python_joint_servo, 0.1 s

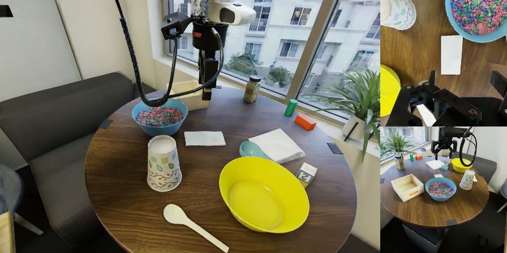R joints -3 23 9 -76 -4 99 39, 678 46 166, 0 0 -100, 57 82 0, 88. Camera 364 -288 396, 50 62 -61, 79 -61 4
arm.servo_j([-0.047, 0.402, 0.153, -1.323, -0.072, 1.732, 0.673])
arm.gripper.move(0.088)

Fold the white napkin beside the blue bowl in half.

arm.servo_j([-0.046, 0.409, 0.153, -1.317, -0.073, 1.733, 0.674])
arm.gripper.move(0.087)
